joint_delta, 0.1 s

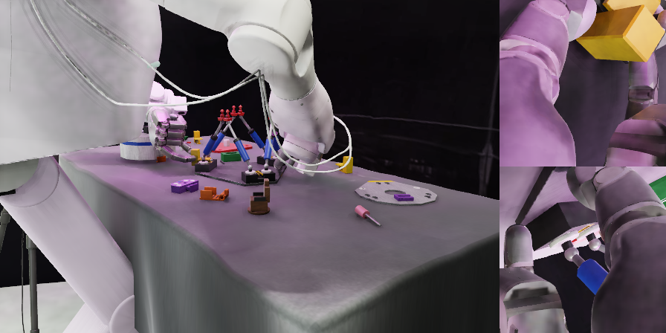R joints 70 -33 -14 63 -79 -19 14, 514 -61 19, 1 59 -81, -98 -15 -13, 37, tips -53 -74 197, -49 -118 196, -27 -78 95, -8 -80 90, 11 -87 79. L joints 69 -61 -13 100 118 -46 -20, 343 110 40, 63 -60 -49, -68 -73 2, 31, tips -51 75 194, -50 115 194, -30 81 94, -8 84 90, 10 90 79. Camera -225 -891 267, 58 78 -22, 80 -60 0

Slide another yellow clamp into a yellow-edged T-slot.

R500500500500500500500503t500500500i500500500 L509501491501502502497503t500500500i500500500
